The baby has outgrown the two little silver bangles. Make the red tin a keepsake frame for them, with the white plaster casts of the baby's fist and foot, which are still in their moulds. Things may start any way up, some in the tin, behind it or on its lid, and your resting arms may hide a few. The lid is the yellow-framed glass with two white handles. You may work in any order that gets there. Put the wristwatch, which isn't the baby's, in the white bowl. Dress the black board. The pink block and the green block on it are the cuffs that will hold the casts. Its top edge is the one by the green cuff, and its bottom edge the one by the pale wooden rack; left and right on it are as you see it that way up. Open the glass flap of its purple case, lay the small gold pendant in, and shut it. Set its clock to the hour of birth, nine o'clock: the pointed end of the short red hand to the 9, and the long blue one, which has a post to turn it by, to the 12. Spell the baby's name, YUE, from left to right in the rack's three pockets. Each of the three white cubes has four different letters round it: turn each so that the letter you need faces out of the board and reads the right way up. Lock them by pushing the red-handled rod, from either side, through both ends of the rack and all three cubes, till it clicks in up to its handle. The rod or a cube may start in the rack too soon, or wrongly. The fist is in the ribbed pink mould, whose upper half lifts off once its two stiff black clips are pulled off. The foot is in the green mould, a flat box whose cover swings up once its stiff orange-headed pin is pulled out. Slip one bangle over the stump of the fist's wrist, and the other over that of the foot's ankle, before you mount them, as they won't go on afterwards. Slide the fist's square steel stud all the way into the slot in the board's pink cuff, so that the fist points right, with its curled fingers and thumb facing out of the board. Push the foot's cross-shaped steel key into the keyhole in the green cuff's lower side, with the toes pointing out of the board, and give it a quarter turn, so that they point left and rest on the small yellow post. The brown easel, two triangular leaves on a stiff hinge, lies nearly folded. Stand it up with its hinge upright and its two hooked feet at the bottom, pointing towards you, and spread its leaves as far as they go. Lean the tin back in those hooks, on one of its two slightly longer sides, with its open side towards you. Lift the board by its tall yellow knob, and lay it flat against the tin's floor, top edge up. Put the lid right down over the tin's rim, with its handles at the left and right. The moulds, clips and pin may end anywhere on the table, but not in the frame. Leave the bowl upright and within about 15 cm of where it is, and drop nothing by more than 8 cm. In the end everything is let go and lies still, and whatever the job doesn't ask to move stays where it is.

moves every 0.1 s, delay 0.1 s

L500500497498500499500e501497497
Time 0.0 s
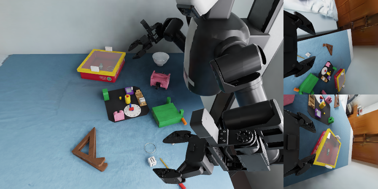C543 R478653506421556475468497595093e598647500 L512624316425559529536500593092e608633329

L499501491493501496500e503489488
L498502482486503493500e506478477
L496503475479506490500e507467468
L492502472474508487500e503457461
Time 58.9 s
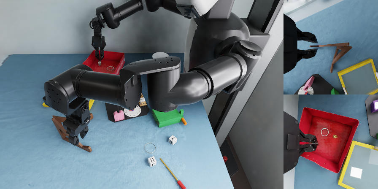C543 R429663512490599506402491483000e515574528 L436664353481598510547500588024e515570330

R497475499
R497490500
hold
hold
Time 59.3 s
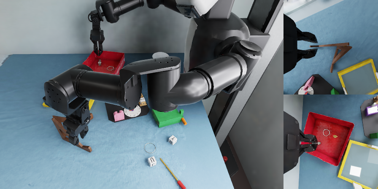C543 R428655511489599505402490483000e516571529 L436664353481598510547500588024e515570330

R498508507503500501514
R496517513506501502513
R497522514507501502523
R498519511506501501517
R498515508505501501511
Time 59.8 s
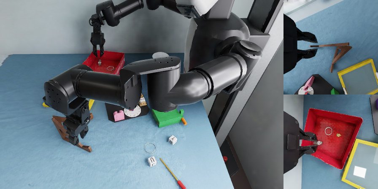C543 R426661516486598513402488483018e515573528 L436664353481598510547500588024e515570330

R498508504
R499507504502500500514
R498506505502500501513
R499508504503500500510
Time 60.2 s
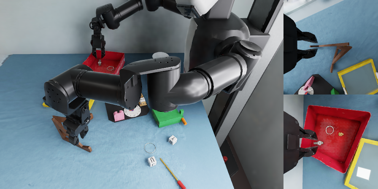C543 R425664518485597517402488483031e514574527 L436664353481598510547500588024e515570330

R499507503
R499506503502500501500
R499505504
R500506503502500500500
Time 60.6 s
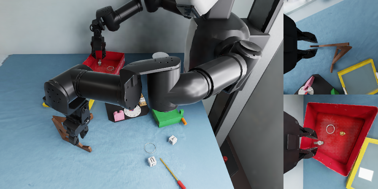C543 R425667520484597520402488483037e514575526 L436664353481598510547500588024e515570330

R499505503
R499503501
hold
hold
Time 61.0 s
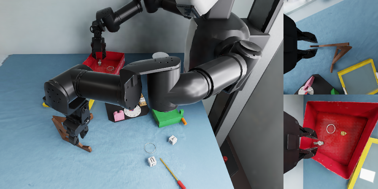C543 R425668521484596522402488483037e513576525 L436664353481598510547500588024e515570330

hold
R498509502500499500500
R497517504500497500500
R499518505
R499515504
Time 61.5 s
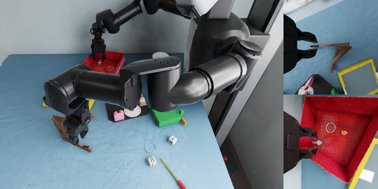C543 R424672521484596521403488480037e513578525 L436664353481598510547500588024e515570330

R498512502
R499511502
R499508502
R499505501
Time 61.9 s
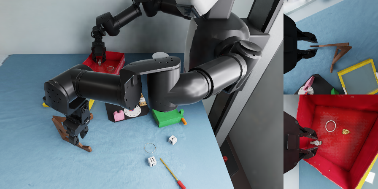C543 R423676523484596522403488480037e512581523 L436664353481598510547500588024e515570330

R499502499500500500463
R500500499500500500463
R500500499500500500473
R500500500500500500487
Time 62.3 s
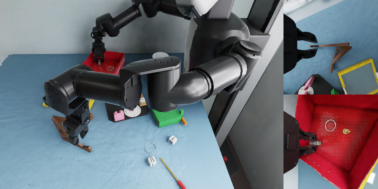C543 R423678523484596522403488480014e512581523 L436664353481598510547500588024e515570330

R500500500500500500487
R500500500500500500487
R502484497
R504468495
R502457494
R502457494e510484514
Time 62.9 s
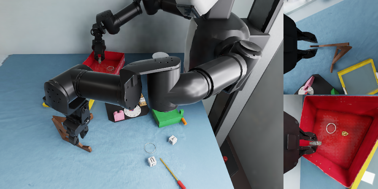C543 R425671522485596522403489480014e513578525 L436664353481598510547500588024e515570330

R503458494e510487513
R502459492
R500474495
R498489498
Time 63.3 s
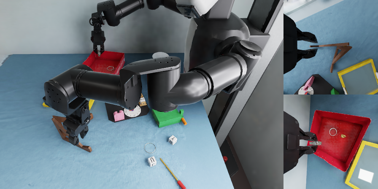C543 R426655519484596522403489480014e516572529 L436664353481598510547500588024e515570330

hold
hold
R501498498499500501490e501498502
R502496490498500501490e502494501
R505492480496501501490e501488499
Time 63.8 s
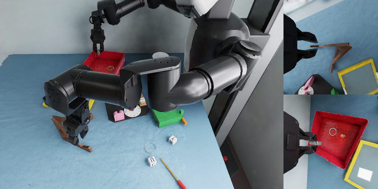C543 R427654518483596521403488480014e517570530 L436664353481598510547500588024e515570330

R508489471495501500490e501481498
R515487468495501500490e502475497
R523487469496503499490e505470498
R533489474497505497490e507467498
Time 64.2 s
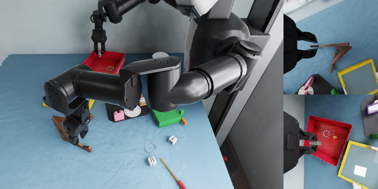C543 R432651507485598514402487484014e518563529 L436664353481598510547500588024e515570330

R542491482498506495490e510465497
R553493494500508494490e514463498
R561495506503511493490e517462498
R570496516506513491490e519464498
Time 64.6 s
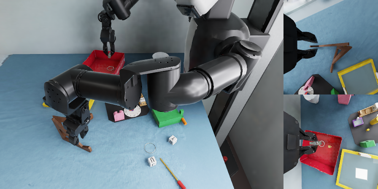C543 R448649500493599512400493494014e521551528 L436664353481598510547500588024e515570330

R576495524508515490490e521466498
R579493530509515490490e523468498
R580491533509515490490e524470499
R578489533510515490490e524474499
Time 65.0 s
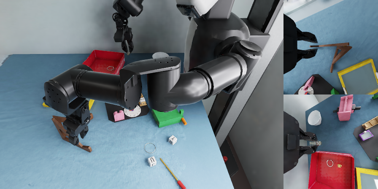C543 R480648509510597521401507516014e529537528 L436664353481598510547500588024e515570330

R571488530509513491490e521479499
R560489523508510492490e519483500
R545490517506508494490e514488500
R527494510503505497490e509493500
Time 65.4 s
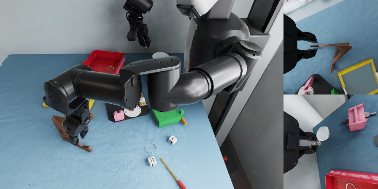C543 R511644522530591530409518537014e538528528 L436664353481598510547500588024e515570330

R510497505e504497500
R502498501
hold
hold
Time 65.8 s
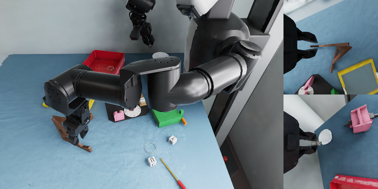C543 R516643524532590530410519540014e540526528 L436664353481598510547500588024e515570330

hold
R501501500e498499497
R504504499502500500490e494499494
R508509498504500499490e488500489
R513512497505500499490e483500485
R516514497506500499490e482500482
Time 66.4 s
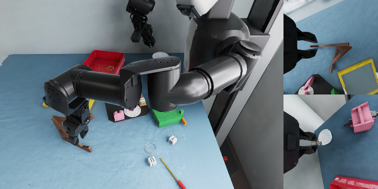C543 R518645523532589533411517541014e537526524 L436664353481598510547500588024e515570330

R520513497507500498490e480502479
R522512498508500498490e478503477
R522510499508499498490e479505477
R521507500508499498490e481506479
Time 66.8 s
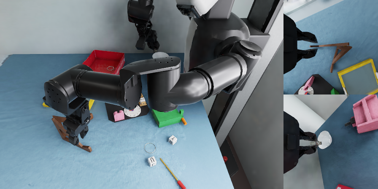C543 R525650522533585542411513543014e529527516 L436664353481598510547500588024e515570330

R519505500508499498490e483507481
R515503500506498498490e486506485
R509501500503499498490e492504491
R504500500e497502496
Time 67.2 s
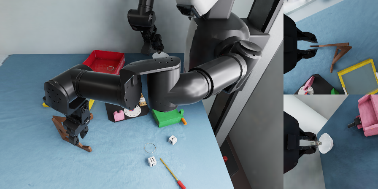C543 R532651522534579550410511543014e524528509 L436664353481598510547500588024e515570330

hold
hold
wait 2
R501514502
R502527504
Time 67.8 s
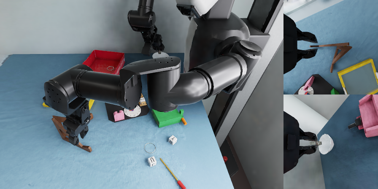C543 R532652522534579551410511543014e522530508 L436663353481598510547500588024e515570330

R506532505
R506531505
R506524504e487525509
R505517504e492521512
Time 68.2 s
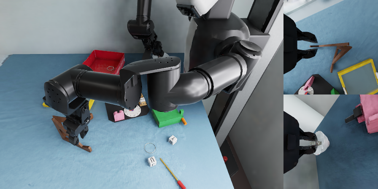C543 R533664524534579551410510543014e516538508 L436663353481598510547500588024e515570330

R504513501
R502511502
R501507501500500500514
R501502501500500500514e499505505
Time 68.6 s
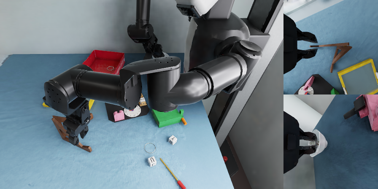C543 R535669525534579551410511543014e514543510 L436663353481598510547500588024e515570330

R500500500500500500512e500503505
R500501499500500500505
hold
hold
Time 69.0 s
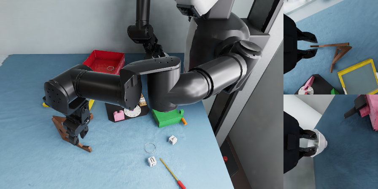C543 R535669525534579551410511543026e514544511 L436663353481598510547500588024e515570330

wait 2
R497486495
R494472491
R490466488
R490466488
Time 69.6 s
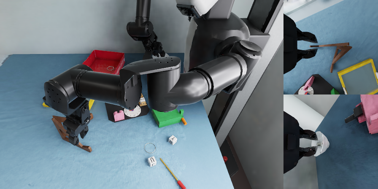C543 R534662523535578551411511543026e516540510 L436663353481598510547500588024e515570330

R493480493
R496494498
hold
hold
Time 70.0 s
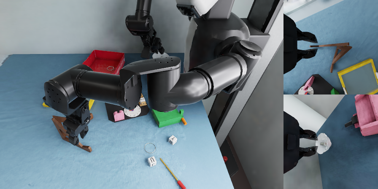C543 R532656521534579551410511543026e519535509 L436663353481598510547500588024e515570330

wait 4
R490498490499495498500
R479497479499490495500
R474499473499488495500
R475501472499486495500e487505469
R475501472498484494500e490504469
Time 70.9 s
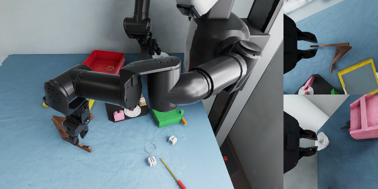C543 R525654515533577555407516533026e516536504 L436663353480598510547500588024e515570330

R483501480498488496500
R485502481499488497500
R482501478499484495500
R481502475498481494500
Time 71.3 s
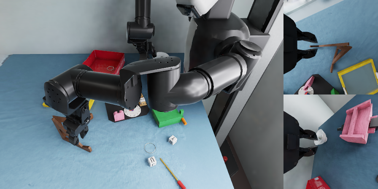C543 R516654505526576560403524511026e513537493 L436663353480598510547500588024e515570330

R483503475497480495500
R485503477497480495500
R485502478498481495500e499502492
R485501480498481496500e498503498
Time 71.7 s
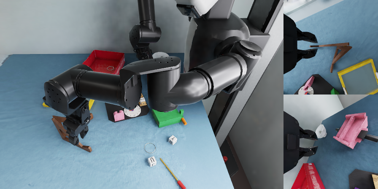C543 R508655495514576563406531483026e512537485 L436663353480598510547500588024e515570330

R489504479496481496500
R490504480496481496500
R488502481497481497500
R489502482497481497500e500501505
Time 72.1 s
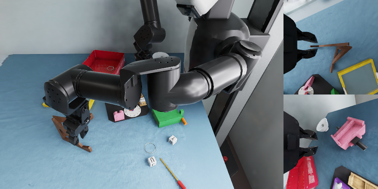C543 R503656487500579561417534456026e513536484 L436663353480598510547500588024e515570330

R489503483497481497500e498503511
R493506482495482497500
R493505482495482497500
R491503483495481499500
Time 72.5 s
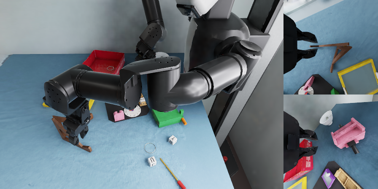C543 R498658479487583555433534433026e513535486 L436663353480598510547500588024e515570330

R491503484495481500500e501500513
R493503484496481499500e499503517
R496506484495482498500
R495505484495482500500
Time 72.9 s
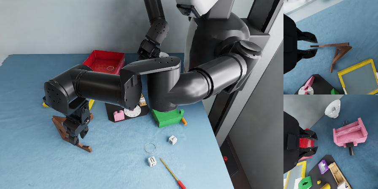C543 R494659471473586543455529415026e514534489 L436663353480598510547500588024e515570330

R493503485494483502500
R494504485494482502500e502500513
R495504486494482502500e501502515
R498506486494483502500
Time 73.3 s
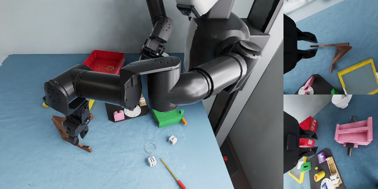C543 R491660464462588528477520405026e516532492 L436663353480598510547500588024e515570330

R497505486494483504500
R497504486495483505500
R497504488495484506500e497506505
R499503494497491503500e495510513
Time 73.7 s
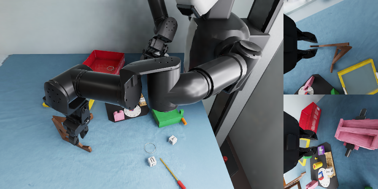C543 R488662456451587506504509401026e516532492 L436663353480598510547500588024e515570330

R503506498497493502500
R499504491496490505500
R501505494497491504500e493511502
R502504498498495501500e495512513
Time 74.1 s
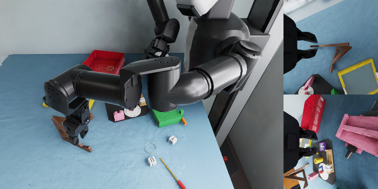C543 R487662452445583493518504402026e515534494 L436663353480598510547500588024e515570330

R501504500498497501500
R500503496498495503500
R501504496498494503500e493514506
R502505496498494503500e493516512
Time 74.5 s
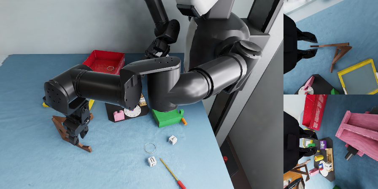C543 R487662450442580486525501403026e513537495 L436663353480598510547500588024e515570330

R500505498498496503500
R500504499499497502500
R500503501e499507509
Re500505511
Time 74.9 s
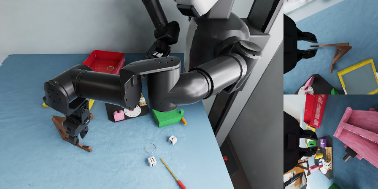C543 R487663448440578481531500405026e511541497 L436663353480598510547500588024e515570330

hold
hold
hold
R501508499
R500514498
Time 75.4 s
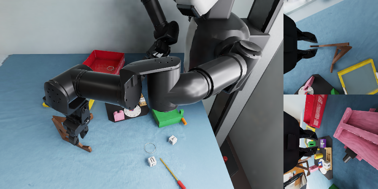C543 R487664448440577480531500405026e510544500 L436663353480598510547500588024e515570330

R501516500e493522509
R501513500e496521516
R500508500
R499506499
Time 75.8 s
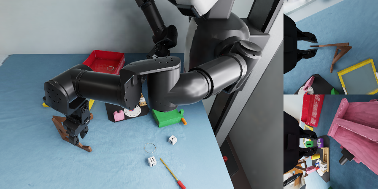C543 R487669448440578481531500405026e508551503 L436663353480598510547500588024e515570330

R498505499e500512514
R498506498e501514518
R496505498
R497504498
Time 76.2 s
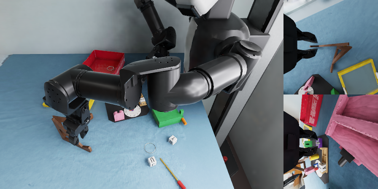C543 R486671448440578481531500405026e508554506 L436663353480598510547500588024e515570330

R498504499
R499504499e501508510
R500502499500500500474e502507510
R499500500500501500474
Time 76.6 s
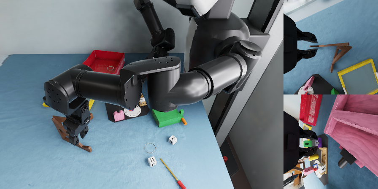C543 R485673447440578481531500405022e508557508 L436663353480598510547500588024e515570330

R500500500500500500482
R500500499500500500491
R500500500500500500491
R500500500500500500491
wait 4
R500499500500500498491
R500499499501500496491
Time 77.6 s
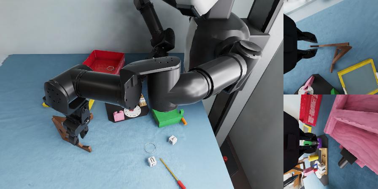C543 R485673447440578481530500405010e508557509 L436663353480598510547500588024e515570330

R499498499502500494491
R499497499502500492491
R498496499502500491491
R498495499503500491491
